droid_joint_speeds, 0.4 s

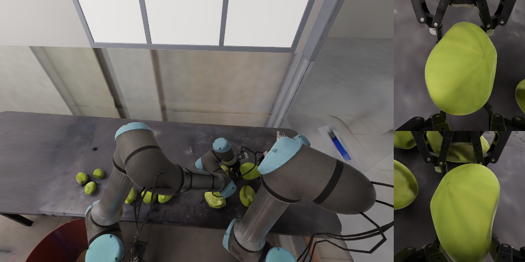R joints 55 -76 118 -114 -69 47, 467 -350 47, -4 45 -89, 100 9 0, 64. L joints 33 -57 103 -160 -102 -155, 451 -242 40, 4 -45 -89, -99 -10 1, 50. Camera -102 -17 949, 70 4 -71, 6 -100 1

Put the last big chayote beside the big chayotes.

[0.00, 0.08, 0.03, -0.11, 0.00, 0.00, 0.27, 0.00, 0.07, 0.01, -0.08, 0.00, 0.00, 0.43]
